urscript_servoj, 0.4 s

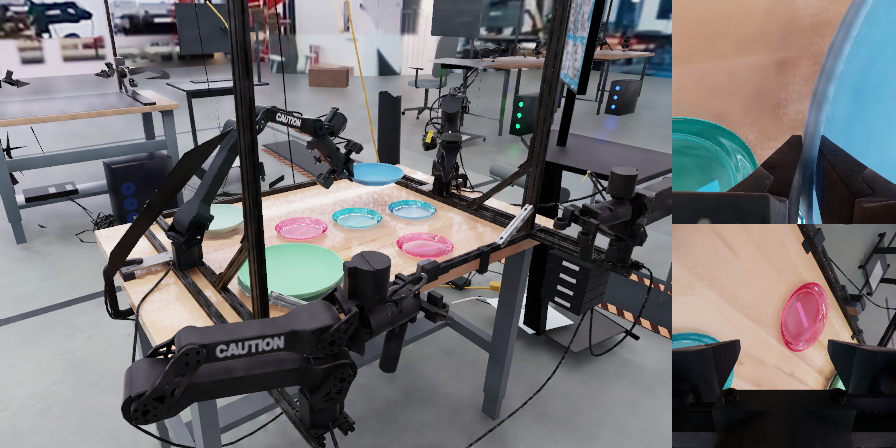R joints 39 39 36 -47 -6 86, -152 -304 161, -47 47 -74, -54 52 67, 80. L joints 12 130 110 -31 8 -79, 92 -124 109, -2 -63 -77, -2 -77 63, 5. Camera -1100 775 611, 75 -53 -41, -57 -82 0
servoj([0.6785, 0.6758, 0.6312, -0.8147, -0.0984, 1.5012]) # right
rq_move(0) # right
servoj([0.2127, 2.2765, 1.9117, -0.5330, 0.1474, -1.3855]) # left
rq_move(239) # left

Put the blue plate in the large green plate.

servoj([0.1611, 2.0287, 1.6552, -0.5803, 0.2236, -1.2487]) # left
rq_move(255) # left
